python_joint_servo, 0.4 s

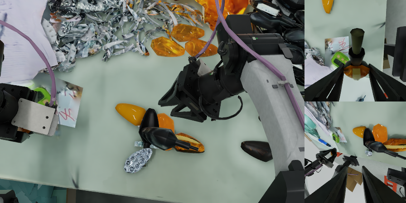R joints 12 95 76 -74 -39 26, 256 -67 174, -16 61 -78, -31 -78 -55, 31. L joints 9 73 48 -64 14 104, 198 221 105, 6 -23 -97, -99 7 -8, 53. Camera 4 -3 839, 36 -4 -93, 13 -99 9
right.servo_j([0.204, 1.654, 1.324, -1.286, -0.683, 0.449])
right.gripper.move(0.031)
left.servo_j([0.156, 1.269, 0.841, -1.122, 0.240, 1.808])
left.gripper.move(0.053)

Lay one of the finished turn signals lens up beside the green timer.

right.servo_j([0.268, 1.623, 1.321, -1.288, -0.495, 0.128])
left.servo_j([-0.048, 1.276, 0.671, -0.943, -0.155, 1.556])
left.gripper.move(0.013)
